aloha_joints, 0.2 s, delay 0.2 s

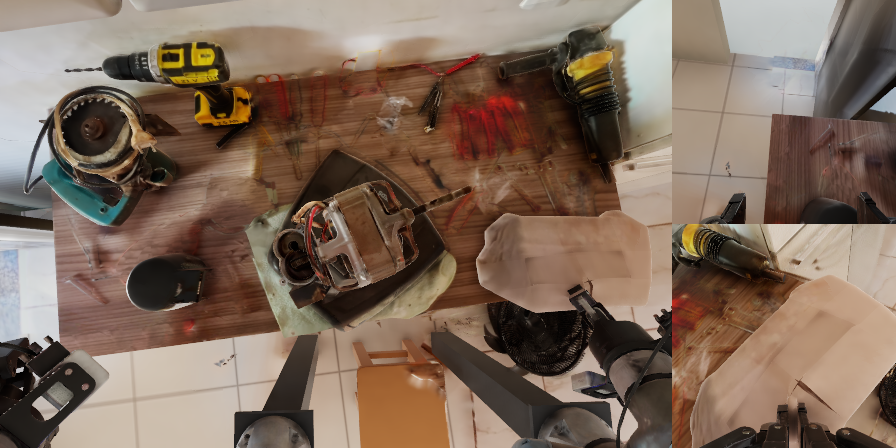R joints 78 -128 158 -151 -96 216, 314 -261 130, 47 -20 -86, -69 -69 -22, 9. L joints 84 -130 122 -82 -64 75, 240 530 311, 5 42 -90, 98 14 12, 87. Camera 389 170 745, 10 -1 -99, -3 -100 0
[1.470, -2.271, 2.131, -1.435, -1.119, 1.314, 0.99, 1.362, -2.229, 2.761, -2.637, -1.672, 3.763, 0.10]

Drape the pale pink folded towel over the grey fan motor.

[1.470, -2.271, 2.131, -1.435, -1.119, 1.314, 1.00, 1.400, -2.224, 2.770, -2.684, -1.713, 3.781, 0.00]
